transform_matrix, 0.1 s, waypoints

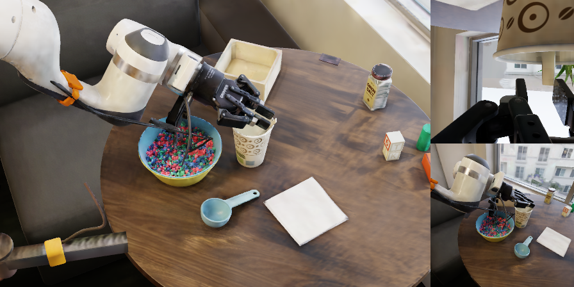R 732 -38 140, 71 -59 -38, 63 77 -1, 28. Camera 333 -843 1066, 23 63 -75, 94 -34 0
matrix: -0.298 0.635 0.713 0.732 0.237 0.773 -0.589 -0.038 -0.925 -0.006 -0.381 0.140; gripper: 0.028

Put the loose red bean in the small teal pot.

matrix: -0.297 0.633 0.715 0.703 0.243 0.775 -0.584 -0.013 -0.924 0.000 -0.384 0.184
